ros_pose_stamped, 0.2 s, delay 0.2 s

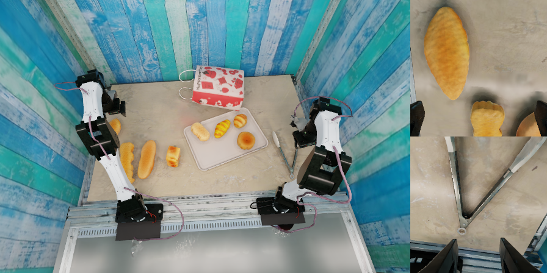R 219 -404 136, -1 0 -100, 22 -98 -1, 34. L 425 425 143, 5 1 -100, 13 -99 0, 90. Camera -190 11 980, 49 -1 -87, -5 -100 -2
right_pose: {position: {x: 0.2187, y: -0.4042, z: 0.1363}, orientation: {x: -0.994, y: -0.109, z: 0.005, w: 0.003}}
right_gripper: {position: 0.0338}
left_pose: {position: {x: 0.4245, y: 0.4246, z: 0.1430}, orientation: {x: -0.998, y: -0.064, z: -0.025, w: 0.001}}
left_gripper: {position: 0.0900}

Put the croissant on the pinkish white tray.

right_pose: {position: {x: 0.2184, y: -0.4044, z: 0.1362}, orientation: {x: -0.994, y: -0.109, z: 0.006, w: 0.002}}
left_pose: {position: {x: 0.4284, y: 0.4728, z: 0.1337}, orientation: {x: -1.000, y: 0.002, z: -0.022, w: 0.006}}
left_gripper: {position: 0.0908}
